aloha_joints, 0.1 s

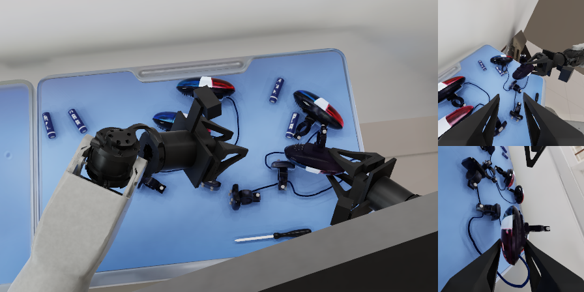R joints 47 -38 2 124 38 3 6, 333 -229 67, 82 43 -38, 53 -28 80, 41. L joints 8 29 -36 -113 20 49 45, 397 -69 135, -1 -85 -53, -92 -21 35, 43. Camera 150 37 964, 29 -9 -95, -31 -95 0
[0.131, 0.507, -0.630, -1.979, 0.345, 0.860, 0.792, 0.48, 0.823, -0.659, 0.029, 2.162, 0.655, 0.048, 0.100, 0.46]

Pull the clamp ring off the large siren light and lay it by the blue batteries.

[0.236, 0.501, -0.714, -1.926, 0.393, 0.852, 0.820, 0.48, 0.814, -0.698, 0.033, 2.164, 0.717, 0.055, 0.097, 0.00]
